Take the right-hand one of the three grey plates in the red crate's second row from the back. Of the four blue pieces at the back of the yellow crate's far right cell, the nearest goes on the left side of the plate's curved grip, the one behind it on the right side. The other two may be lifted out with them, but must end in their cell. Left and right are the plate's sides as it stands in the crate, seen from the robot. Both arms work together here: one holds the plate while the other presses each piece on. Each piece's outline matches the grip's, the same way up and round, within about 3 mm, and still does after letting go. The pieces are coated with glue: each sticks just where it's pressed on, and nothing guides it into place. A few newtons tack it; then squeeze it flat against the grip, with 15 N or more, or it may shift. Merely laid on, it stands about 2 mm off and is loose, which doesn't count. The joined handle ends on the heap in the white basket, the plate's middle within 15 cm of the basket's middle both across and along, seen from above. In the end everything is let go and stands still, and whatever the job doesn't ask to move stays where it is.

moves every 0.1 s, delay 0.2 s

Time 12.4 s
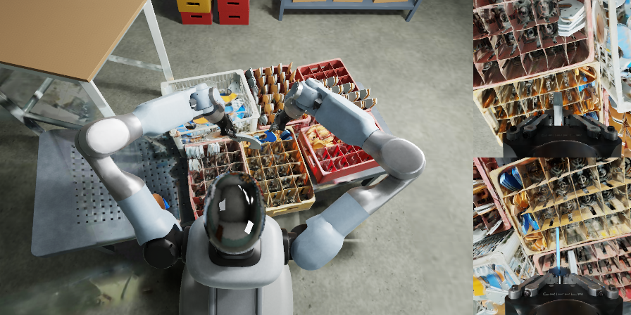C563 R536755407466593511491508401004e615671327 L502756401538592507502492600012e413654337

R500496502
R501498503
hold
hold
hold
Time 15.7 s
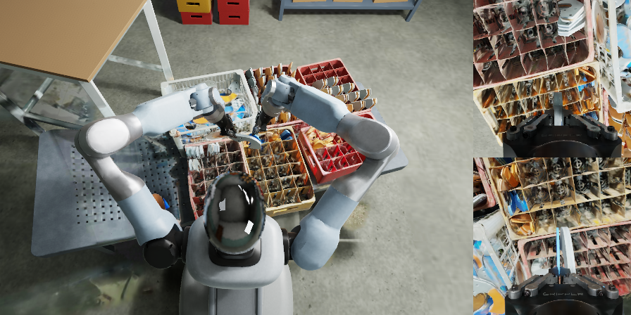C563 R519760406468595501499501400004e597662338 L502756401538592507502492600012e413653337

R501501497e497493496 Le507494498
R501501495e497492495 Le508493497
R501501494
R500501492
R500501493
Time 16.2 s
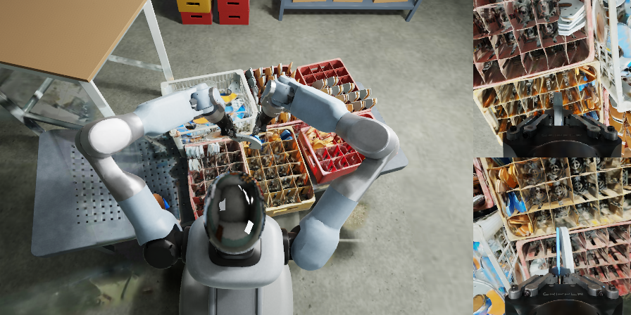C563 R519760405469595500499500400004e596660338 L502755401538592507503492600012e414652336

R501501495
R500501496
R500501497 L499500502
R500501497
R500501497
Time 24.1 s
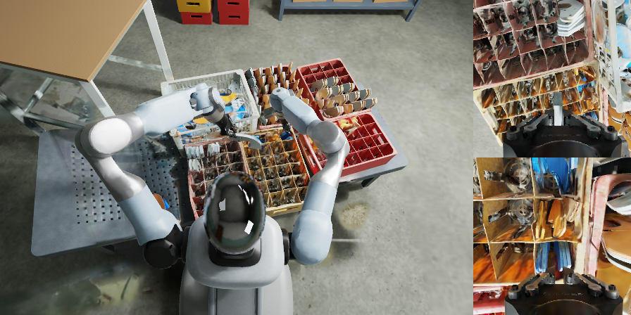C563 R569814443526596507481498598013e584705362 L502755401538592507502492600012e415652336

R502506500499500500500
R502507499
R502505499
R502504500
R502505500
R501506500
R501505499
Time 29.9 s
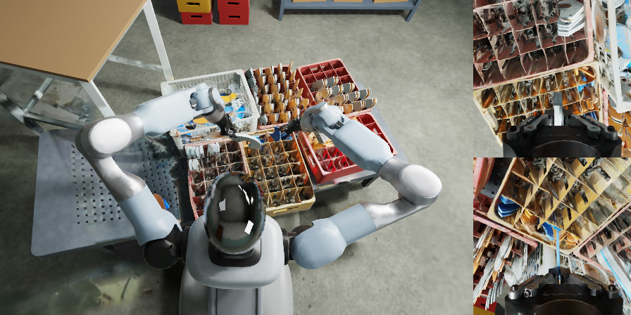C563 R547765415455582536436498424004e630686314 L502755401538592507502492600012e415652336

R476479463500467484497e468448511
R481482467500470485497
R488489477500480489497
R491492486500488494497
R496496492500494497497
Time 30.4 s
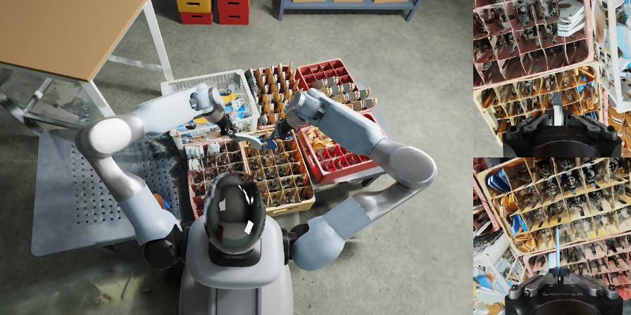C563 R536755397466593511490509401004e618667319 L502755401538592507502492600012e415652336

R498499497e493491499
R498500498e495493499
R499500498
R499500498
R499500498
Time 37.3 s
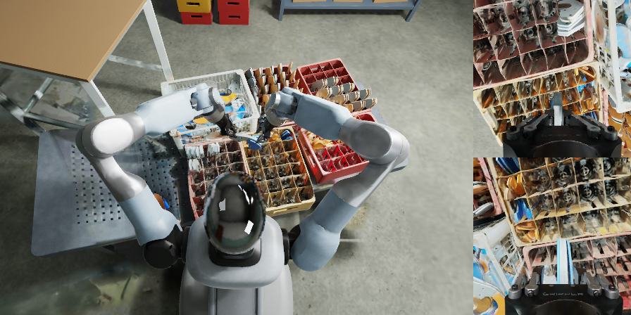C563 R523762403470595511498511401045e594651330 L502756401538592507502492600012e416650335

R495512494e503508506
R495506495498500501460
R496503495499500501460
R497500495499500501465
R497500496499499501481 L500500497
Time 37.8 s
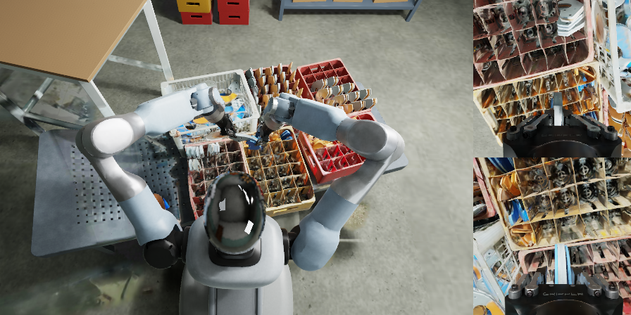C563 R523770403470595510498510401028e594655334 L502755402538592507502491600012e416650335

R497500496499499501481 L500500498
R497500497499499501481
R498500497
R498499498
R498499499
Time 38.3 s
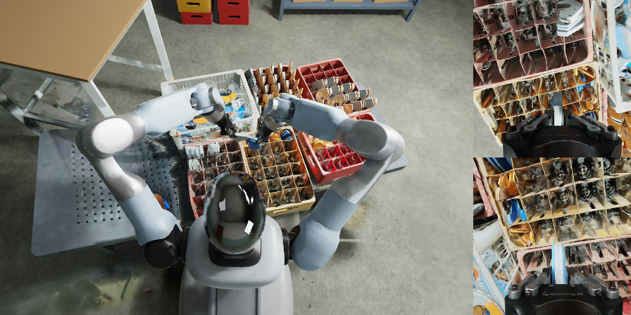C563 R523771402470595509498509400020e594655334 L502755402538592507502491600012e416650335

R498500499
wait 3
R499499499500500500521
R499499499500500500521
R499499500500500500518
R503502500500501499507
R503502500
R502502499
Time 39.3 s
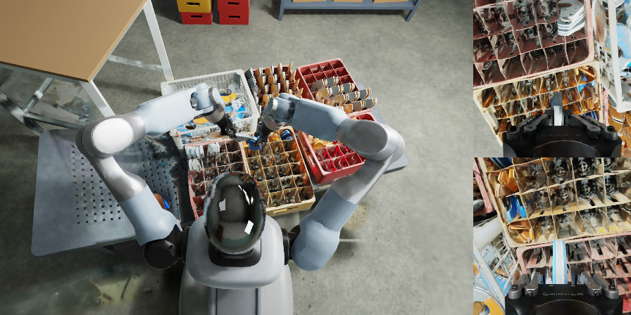C563 R521770402469594509498509400037e594655334 L502755401538592507502492600012e416650335

R502501500
R502498500500500500514
R502496500500500500514
R503490500500500500510
R505486500
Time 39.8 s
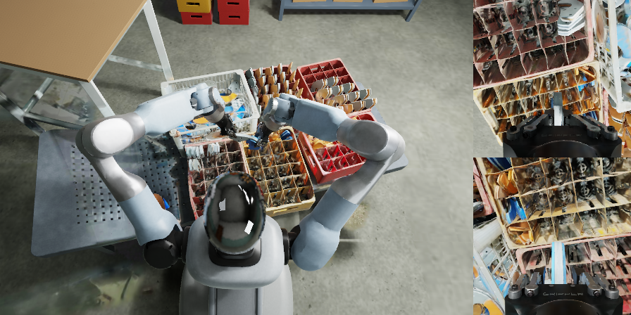C563 R522770402469595509498509400044e595654333 L502755401538592507502492600012e416650335

R507483501
R507483501
R508484500501499500500 L501501498496496498490
R508484500501498500500 L502501496492493496490
R509485499500496501509 L504503492484485491490
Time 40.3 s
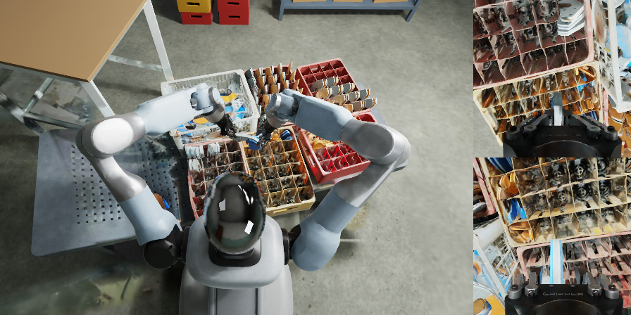C563 R524763401469595508499509400049e596652329 L502755401539592506501493600012e416651336

R509486499500494501509 L506503488478479487490
R511489499500492501507 L506505487474476485490e487514506
R510491497500491501500 L506505487473475484490e489512504
R511493497500490502500 L503507488473475485490
R511494497500489502500 L504508486473475485490
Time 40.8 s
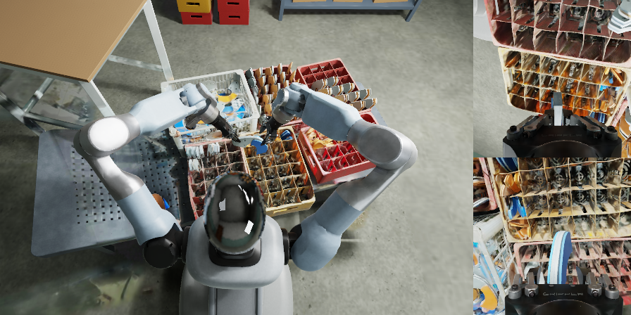C563 R528757398467594504510508401056e598651326 L506756395558581491472530591012e410657338

R508499499500492501500 L506508483472476485490e483514500
R503504499499495500500 L506507481472476485490e486510498
R501506499 L505508483472475485490
R500505501e504505503 L505507481472475484490
R500503502e504505502 L506507481475479486490
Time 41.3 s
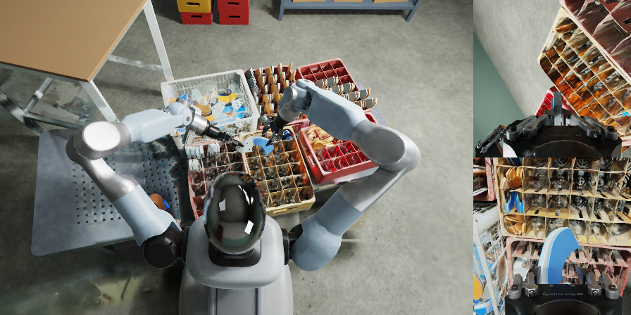C563 R531756397465594498524507403056e601653326 L509757390583556490455576547012e402664338

L506506483478482488490
L505504488485487491490
L502504490490492494490
L502501495495496497490e500500500
L501501498e503497501
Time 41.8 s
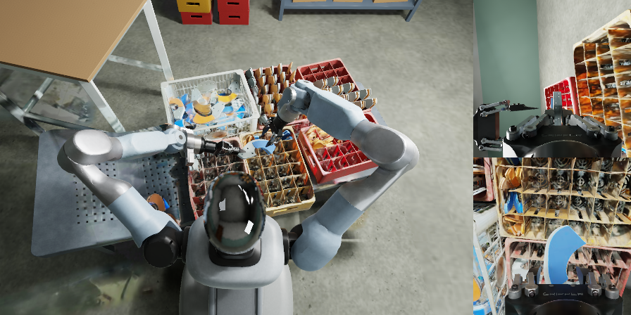C563 R531757397466594498525507403056e601654327 L511760384593536503464593504012e393671336

hold
hold
hold
L501498500
hold
hold
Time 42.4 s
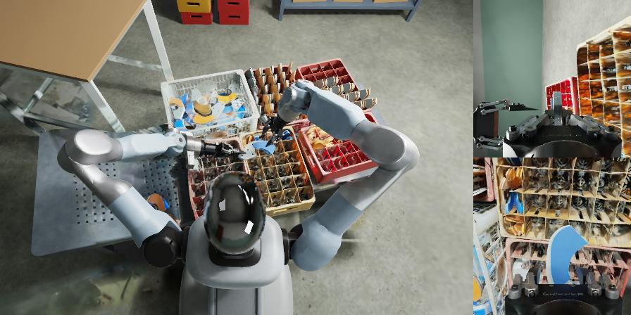C563 R531757397466594498525507403056e601654327 L511760383594534505466594498012e394671336

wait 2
R499503500500503500495
R499505500499505500495
R498510497497508500500
R498514498496511500500
R498517497496509499500
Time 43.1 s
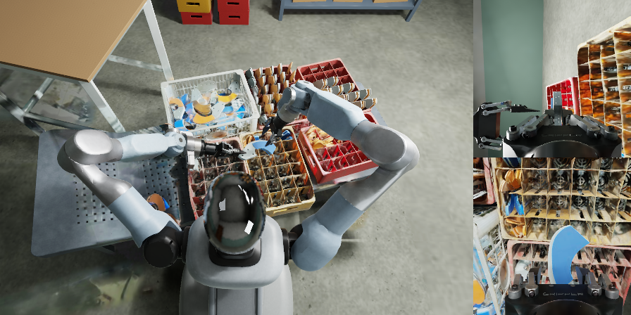C563 R531758398465594499519507402054e601654327 L512760383594534505466594498012e394671336

R497517497497506499500
R495515497498503500500
R496514497
R497510497
R497507497
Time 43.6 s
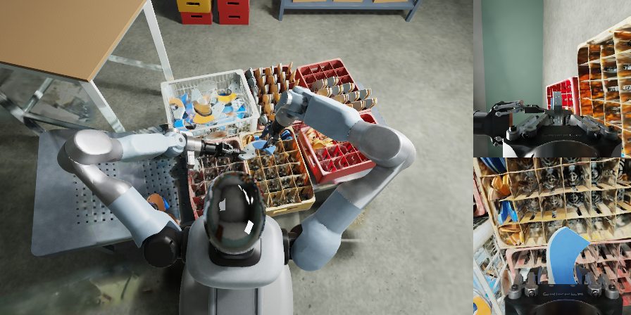C563 R530765398465594500507502400054e601656329 L512760383594534505466594498012e394671336

R498504498
R499503498
R499501498
R499501498
hold
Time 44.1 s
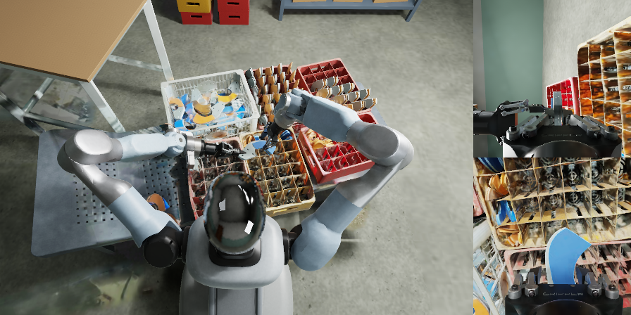C563 R529767397465594499507502400054e601657330 L512760383594534505466594498012e394671336

hold
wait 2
R500500500500500500491
R500500501500500500491
R500500501500500500489
R500500501500500500492
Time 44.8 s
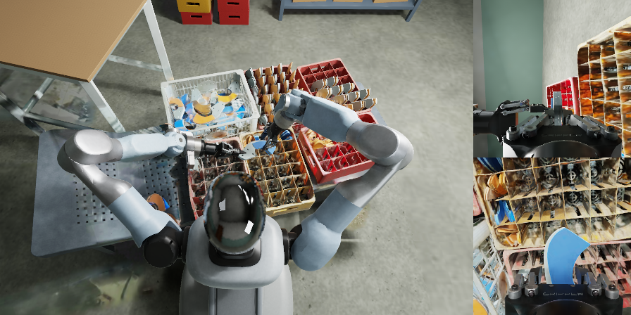C563 R529767397466594499507502400050e600657331 L512760383594534505466594498012e394671336

R500500502500500500490
R500500502500500500493
R500500502500500500490
R500500502500500500491
R500500502500500500487
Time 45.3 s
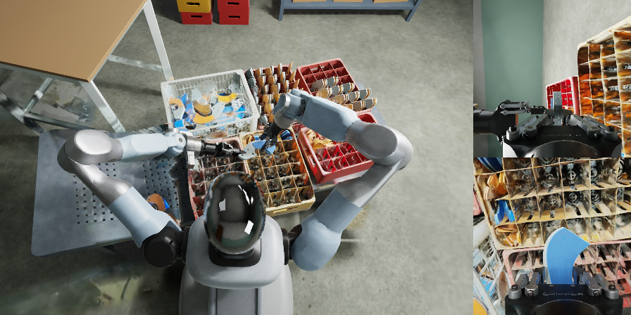C563 R529767397466594499508501400042e600657331 L512760383594534505466594498012e394670336

R501500502500500500488
R501500501500500500486 Le505496501
R500500501500500499488 Le505495501
R500500501500500499488
R500499501500500500488
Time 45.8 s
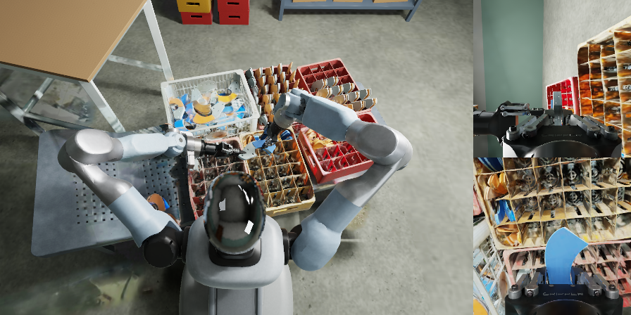C563 R529767397466594498508501400037e600657331 L512760383594534505466594498012e394670336

R500499500
hold
R500500500
hold
R500500500500500500514
R500500500500500500509
R500500500500500500507
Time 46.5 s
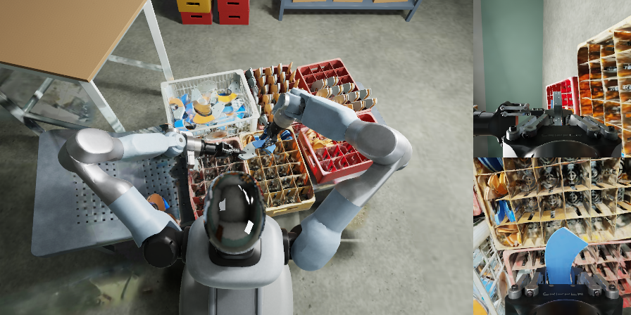C563 R529767397466594498508501400037e600657331 L512760383594534505466594498012e395669337

hold
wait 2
R498499499501498500500
R496498499502495500500
R492496498504491500500
R490495496505488499500
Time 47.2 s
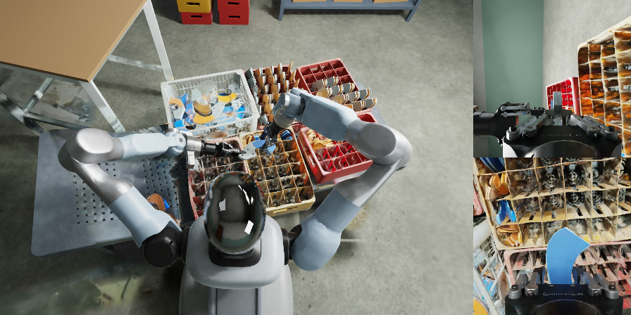C563 R529767398466594499509502400043e599657331 L512760383594534505466594498012e395669337

R489496495505487499500
R489497496504487500500
R492498496502490500500
R494499497502494500500
R497500499501497500494
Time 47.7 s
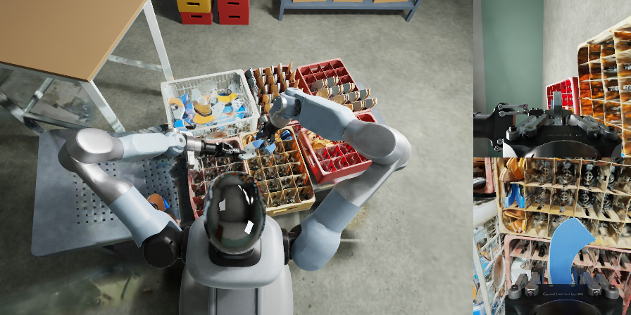C563 R524765397466594500529510405043e598655331 L512760383594534505466594498012e395669337

R498500499500499500494
R499500500500499500491 Le505496501
R499500500500500500493 Le505495501
R499500500500500500490
R499500501500500500492
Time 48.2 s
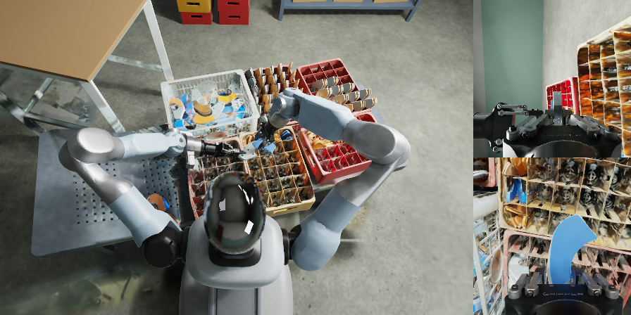C563 R523765396466594499532511406039e598655331 L512760383594534505466594498012e396669337

R499500501500500500490
R499500501500500500491
R499500501500500500488
R499500500500500500489
R500499500500500500490
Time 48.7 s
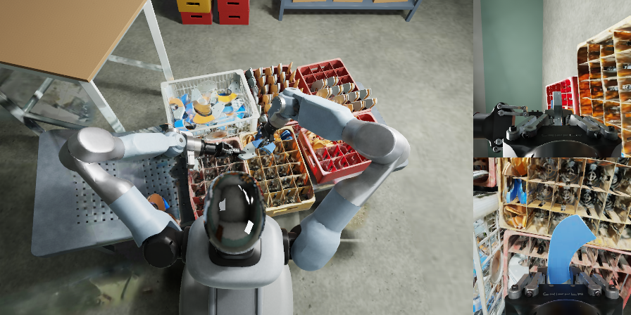C563 R523765397466594499532511406033e598655332 L511760383594534505466594498012e396668337

hold
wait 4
R500500500500500500514
R500500500500500500511
R500500500500500500508
hold
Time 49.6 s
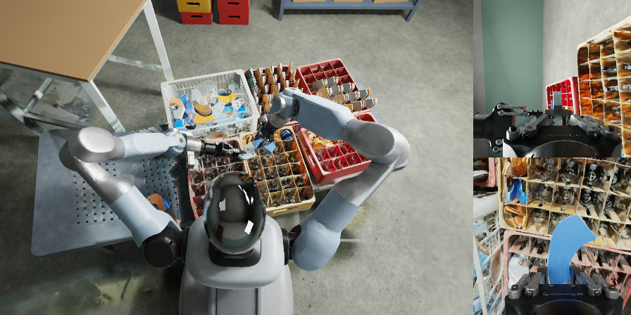C563 R523765397466594499532511406037e597655332 L512760383594534505466594498012e396668337

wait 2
R501500500497501499500
R501500500494501498500
R501500501489502497500
R501499501486504497500
R502499504487504497500
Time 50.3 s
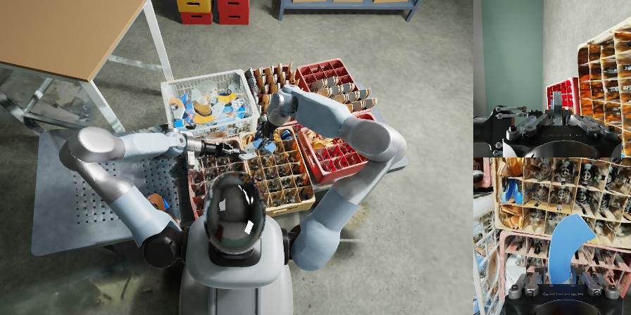C563 R523765396468594493532504405040e595656334 L512760383594534504466594498012e396668337

R502499503487504497500
R501499503490503498500
R501500504494502499500
R501501502497501499500
hold
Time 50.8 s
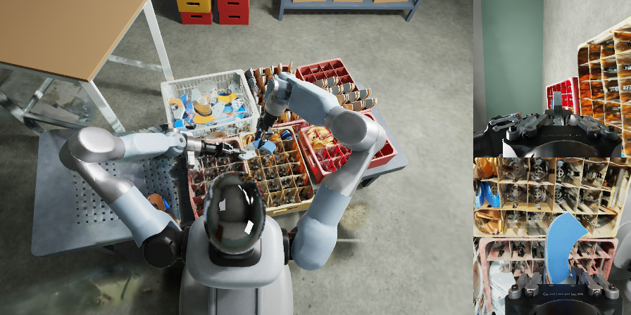C563 R524764396471592474527482405040e586659343 L512760383594534505466594498012e396668337

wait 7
R499501500
R499501500500500500495
R500501500500500500495
R500500500500500500491
R500500501500500500492e495495498
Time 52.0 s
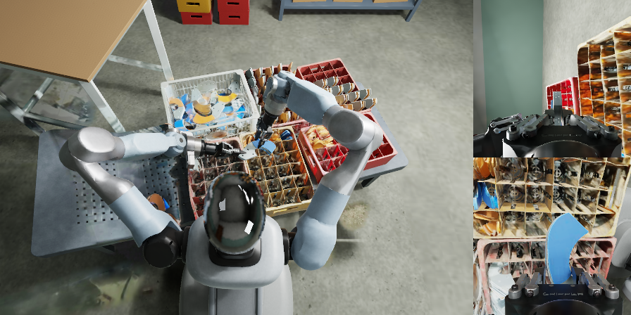C563 R524764396472592473526480406040e585660344 L512760383594534505466594498012e396668337

R500500501500500500489e495495498
R501500501501500500489
R500500501501500500487
R500500500500500500489
R500500500500500500490 Le504496501
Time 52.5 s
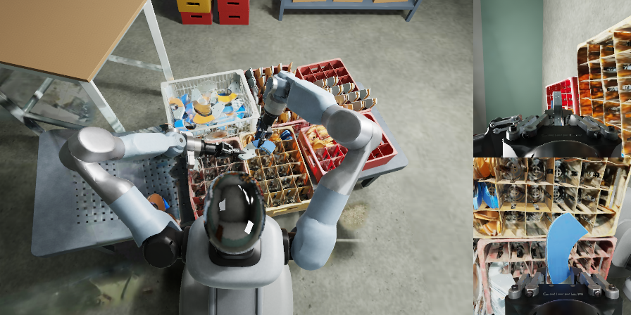C563 R524764396472592473526480405035e584659344 L512760383594534505466594498012e396668337

R500500500500500500490 Le504496501
R500500500500500500490
hold
hold
hold
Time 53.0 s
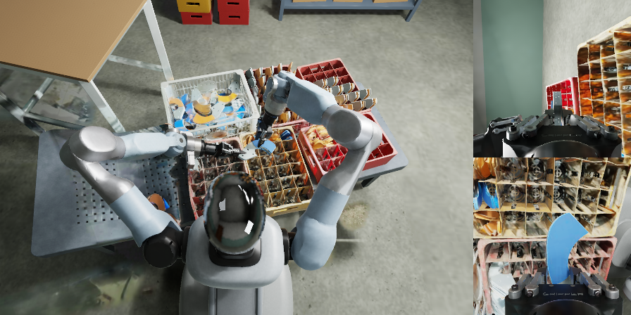C563 R524764396472592473526480405034e584659344 L512760383594534505466594498012e397667337

R500500500500500500514
R500500500500500500511
R500500500500500500508
hold
hold
hold
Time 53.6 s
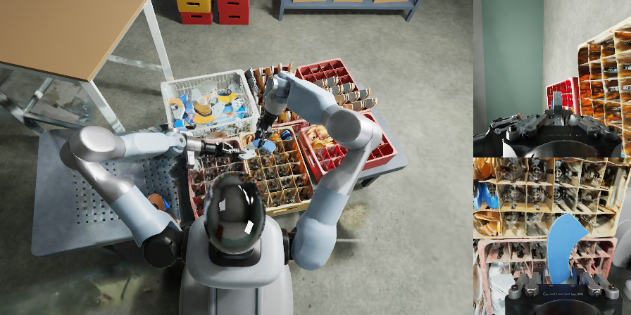C563 R524764396472592473526480405042e584658343 L512760383594534505466594498012e397667337

R501496500
R503492500
R506487501502499501529
R510485502503498501529
R515492502507495502521
R518501501511491503507
R520506498512489504500e522493478
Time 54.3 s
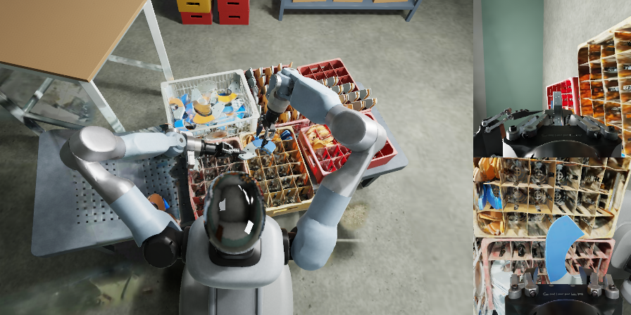C563 R527760397472593476529484406066e587657340 L512760383594534505466594498012e397667337

R519507497513489504500e523494478
R521507498513489504500
R520507497512489505500
R514510497510491504500
R508512497507493503500
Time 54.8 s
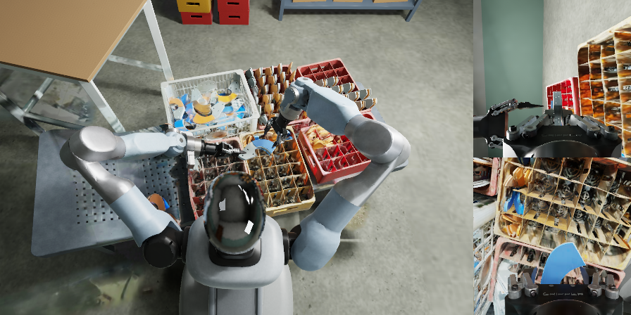C563 R537763399468595493547509412068e598655331 L512760383594534505466594498012e397667337

R500514497503496501500
R497515498
R496513497
R498509497
R499505499
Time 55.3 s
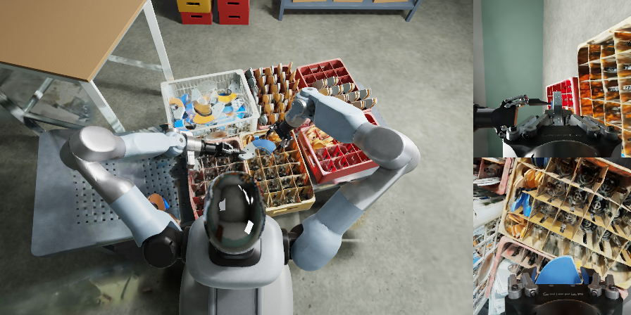C563 R539768398466594498553518417068e603657328 L512760383594534505466594498012e397667337

R500503499
hold
hold
hold
R500501500500500500491
R500500499500500500491
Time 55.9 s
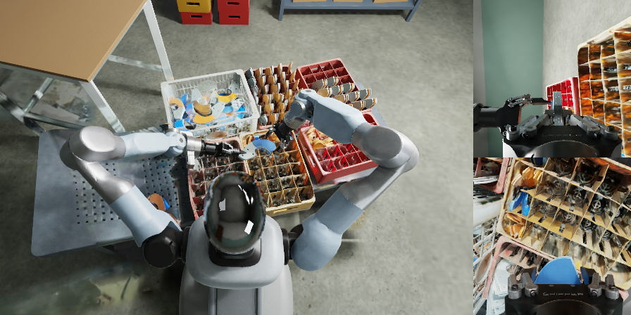C563 R538770398466594498553518417068e603657329 L512760383594534505466594498012e397667337

R500500499500500500488
R501500500500500500492
R501499500500500500490
R501499500500500500492
R501500500500500500489
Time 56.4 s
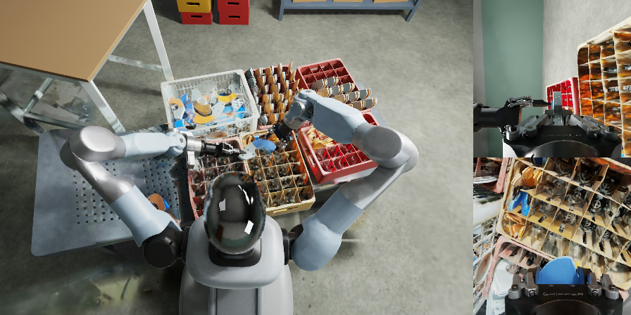C563 R538770398466594498553518417059e603657329 L512760383594534504466594498012e397667337

R501500500500500500490
R501499500500500500488
R501499500500500500489
R500500500500500500489
Le504497501
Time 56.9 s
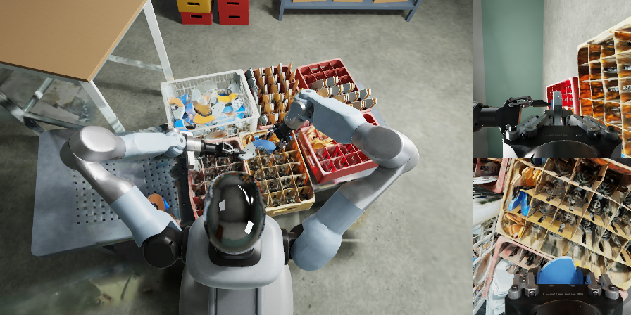C563 R539770398466594498554518417056e603658329 L512760383594534505466594498012e397667337

Le504497501
hold
hold
hold
R500500500500500500514
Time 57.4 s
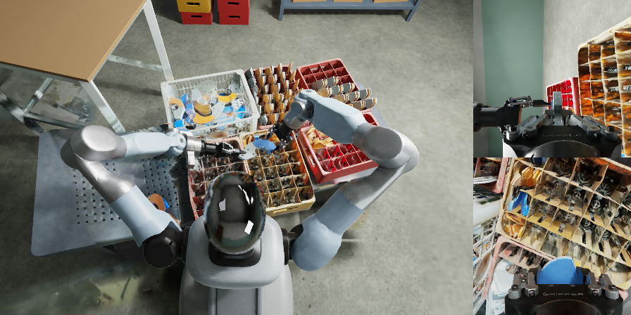C563 R539770398466594498554518417056e603657329 L512760383594534505466594498012e398667338

R500500500500500500513
R500500500500500500511
hold
hold
hold
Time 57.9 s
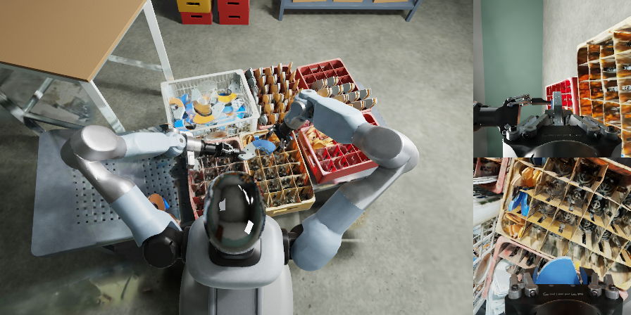C563 R539770398466594498554518417065e603657328 L511760383594534505466594498012e398667338

hold
R501497500
R502494500
R503487501
R504481501500502501500
R500480503500507501481 L499499501504504502490
R496482504500511500481 L498499503507507504490
